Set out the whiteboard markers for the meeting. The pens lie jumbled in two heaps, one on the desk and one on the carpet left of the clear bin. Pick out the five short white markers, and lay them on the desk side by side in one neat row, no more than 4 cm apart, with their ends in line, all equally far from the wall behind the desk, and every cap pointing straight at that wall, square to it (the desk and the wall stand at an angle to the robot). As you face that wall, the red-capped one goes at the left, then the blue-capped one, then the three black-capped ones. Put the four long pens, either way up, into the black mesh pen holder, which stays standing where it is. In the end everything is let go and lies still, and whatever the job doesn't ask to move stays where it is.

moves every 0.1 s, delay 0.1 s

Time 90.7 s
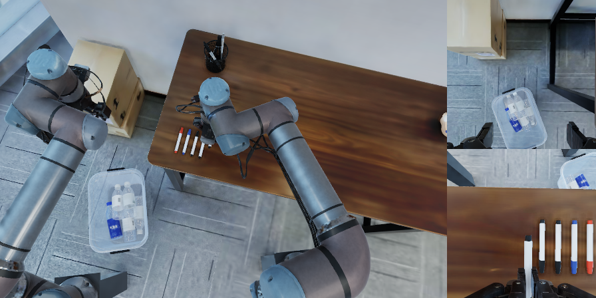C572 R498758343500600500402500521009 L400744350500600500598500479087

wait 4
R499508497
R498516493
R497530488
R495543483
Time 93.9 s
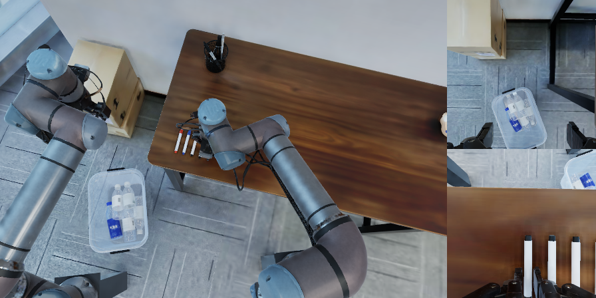C572 R497777338500600500402501521016 L400744350500600500598500479087

R500475501
R501455507
R502439513
R503439516
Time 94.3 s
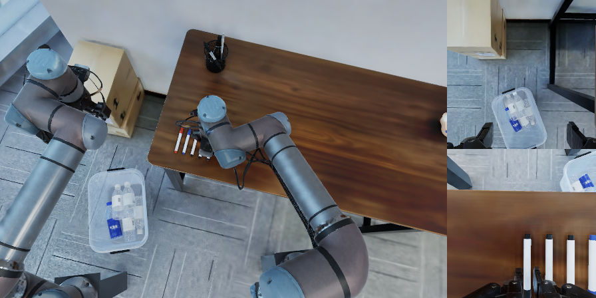C572 R497770339501600499402501521016 L400744350500600500598500479087

R505443517
R504460512
R503474508
R502485505
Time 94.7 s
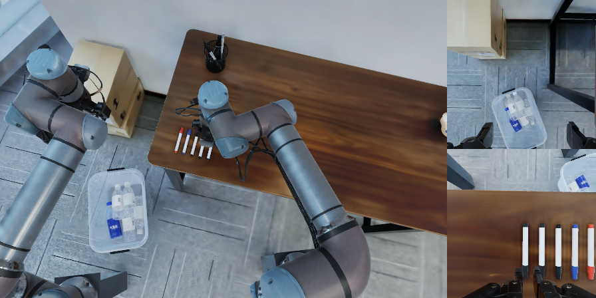C572 R498758342500600499402501521016 L400744350500600500598500479087

R501492503
R501495502
R501497501
hold
